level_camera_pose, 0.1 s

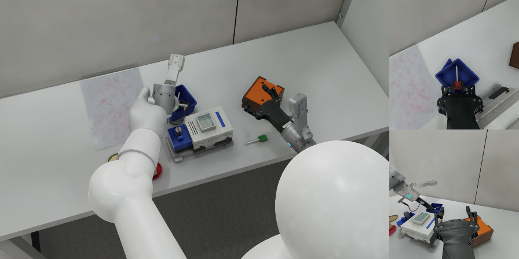R 177 937 711, -60 -7 80, 80 -5 60, 70. L -63 1067 776, 9 82 56, 99 0 -16, 19. Camera 1119, 0 84 54, 100 0 0
R544734428440493580580495560070 L484767444509582556599500484019

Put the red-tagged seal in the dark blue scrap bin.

L484767444509582557599500484032
